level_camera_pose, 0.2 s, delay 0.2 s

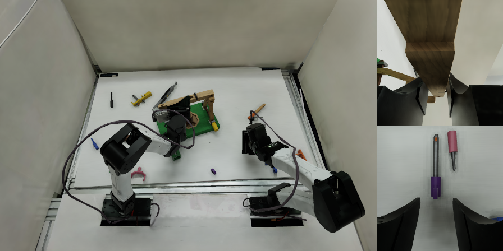R 252 904 444, 1 75 66, 100 0 -1, 46. L -33 770 611, -5 0 100, 1 -100 0, 24. Camera 964, -2 85 53, 100 3 0
R563726361501575566600500499046 L492692403495500600501400500024

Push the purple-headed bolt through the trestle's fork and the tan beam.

L492695403494499600499400499000
